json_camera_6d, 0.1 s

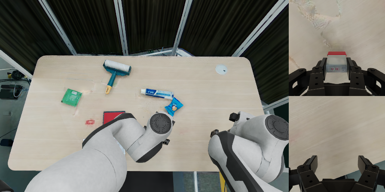R 345 203 720, 0 38 93, 92 37 -15, 68. L 52 207 806, 1 37 93, 86 47 -19, 32. Camera 905, 1 -37 -93
{"right": {"position": [0.345, 0.203, 0.720], "rotation": [0.396, -0.851, 0.346, 0.918, 0.367, -0.147], "gripper": 0.068}, "left": {"position": [0.052, 0.207, 0.806], "rotation": [0.508, -0.799, 0.320, 0.861, 0.470, -0.195], "gripper": 0.032}}

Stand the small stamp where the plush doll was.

{"right": {"position": [0.346, 0.203, 0.720], "rotation": [0.398, -0.850, 0.346, 0.918, 0.369, -0.148], "gripper": 0.068}, "left": {"position": [0.052, 0.210, 0.825], "rotation": [0.505, -0.801, 0.320, 0.863, 0.472, -0.181], "gripper": 0.000}}
